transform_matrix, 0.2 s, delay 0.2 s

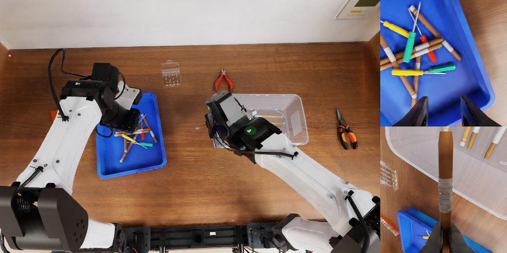R 327 -52 151, 49 21 -85, -81 -24 -53, 7. L 329 195 148, 9 -19 -98, -28 -95 16, 29. Camera 67 30 794, 37 -2 -93, -3 -100 1
right matrix: 0.315 -0.812 0.491 0.327 -0.948 -0.243 0.206 -0.052 -0.048 -0.530 -0.847 0.151; gripper: 0.007
left matrix: 0.955 -0.283 0.094 0.329 -0.261 -0.946 -0.193 0.195 0.143 0.160 -0.977 0.148; gripper: 0.029

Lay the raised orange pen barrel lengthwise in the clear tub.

right matrix: 0.113 -0.951 0.287 0.337 -0.986 -0.072 0.150 -0.097 -0.122 -0.300 -0.946 0.147; gripper: 0.000
left matrix: 0.996 0.043 0.076 0.353 0.046 -0.998 -0.046 0.245 0.074 0.049 -0.996 0.117
